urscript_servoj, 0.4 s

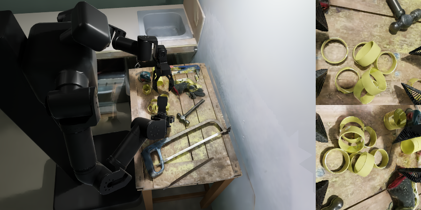R joints -2 -32 34 -123 11 48 49, 338 -24 46, 19 64 -75, 97 -26 2, 63. L joints -18 40 -37 -117 -30 45 -82, 373 138 56, 0 -36 -93, -100 0 0, 63. Camera 185 -662 1086, 11 57 -82, 98 -19 0
servoj([-0.0363, -0.5504, 0.5884, -2.1518, 0.1866, 0.8347, 0.8574]) # right
rq_move(85) # right
servoj([-0.3098, 0.6952, -0.6428, -2.0344, -0.5260, 0.7915, -1.4297]) # left
rq_move(86) # left

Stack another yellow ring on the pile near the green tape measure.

servoj([-0.1034, -0.5924, 0.6317, -2.0916, 0.1887, 0.6939, 0.9397]) # right
rq_move(84) # right
servoj([-0.3199, 0.6585, -0.6801, -1.9651, -0.5392, 0.7699, -1.3958]) # left
rq_move(85) # left
